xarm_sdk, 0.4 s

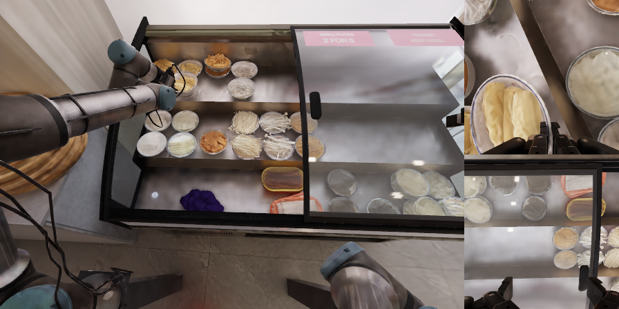R 373 -467 492, 47 2 -89, 0 100 2, 88. L 803 290 176, 43 -21 -88, -78 40 -48, 7. Camera 115 -20 798, 49 4 -87, 4 -100 -2
right.set_servo_cartesian([373.5, -467.1, 492.2, 178.8, 27.7, 179.3])
right.set_gripper_position(849)
left.set_servo_cartesian([802.8, 289.6, 175.8, -151.4, 0.1, -116.8])
left.set_gripper_position(65)

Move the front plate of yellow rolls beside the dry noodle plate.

right.set_gripper_position(850)
left.set_servo_cartesian([810.7, 290.5, 143.6, -151.3, 0.1, -116.8])
left.set_gripper_position(0)
